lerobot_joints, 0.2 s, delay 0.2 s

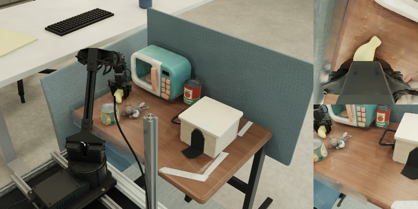R joints 38 41 -15 2 62 13, 333 266 13, 0 0 -100, 41 -91 0, 42. Camera -337 -606 734, 58 58 -58, 71 -71 0
{"j1.pos": 38.2, "j2.pos": 41.2, "j3.pos": -15.0, "j4.pos": 2.1, "j5.pos": 62.1, "j6.pos": 13.3, "grip.pos": 75}

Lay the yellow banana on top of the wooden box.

{"j1.pos": 38.0, "j2.pos": 38.9, "j3.pos": -16.5, "j4.pos": 2.1, "j5.pos": 66.3, "j6.pos": 13.3, "grip.pos": 63}
